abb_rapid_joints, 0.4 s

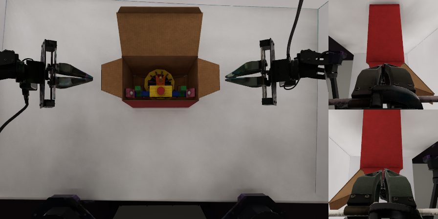R joints -10 16 6 55 84 65, 416 -184 260, 0 83 -56, -100 0 0, 0. L joints 9 16 6 -56 84 -68, 415 176 261, 0 -83 -56, 100 0 1, 0. Camera 298 -4 854, 7 -1 -100, -1 -100 1
T_ROB_R: MoveAbsJ [-9.8,15.6,6.2,55.2,83.9,65.2], vmax, fine, tool0;
T_ROB_R: g_MoveTo 0.0;
T_ROB_L: MoveAbsJ [9.1,15.6,6.3,-55.6,83.6,-68.3], vmax, fine, tool0;
T_ROB_L: g_MoveTo 0.0;

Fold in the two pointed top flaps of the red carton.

T_ROB_R: MoveAbsJ [-10.4,15.8,6.8,55.9,84.1,64.6], vmax, fine, tool0;
T_ROB_L: MoveAbsJ [8.9,16.4,6.3,-56.2,83.8,-68.4], vmax, fine, tool0;
